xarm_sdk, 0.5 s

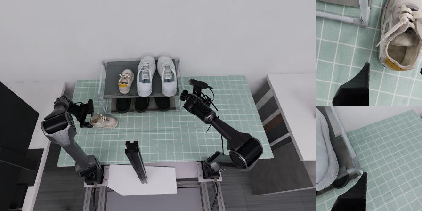R 307 -237 245, 58 -28 -77, -43 -90 1, 95. L 295 363 59, 3 -29 -96, -98 -20 3, 86. Camera -187 -15 1040, 50 -3 -87, -4 -100 1
right.set_servo_cartesian([306.6, -236.7, 245.0, 179.3, -39.8, -24.9])
right.set_gripper_position(811)
left.set_servo_cartesian([294.5, 362.6, 58.7, 178.3, -16.9, -78.1])
left.set_gripper_position(736)

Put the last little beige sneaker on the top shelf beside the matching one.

right.set_servo_cartesian([306.5, -236.8, 244.8, 179.3, -39.9, -24.9])
right.set_gripper_position(819)
left.set_servo_cartesian([292.7, 349.2, 29.8, 177.7, -17.1, -77.7])
left.set_gripper_position(711)
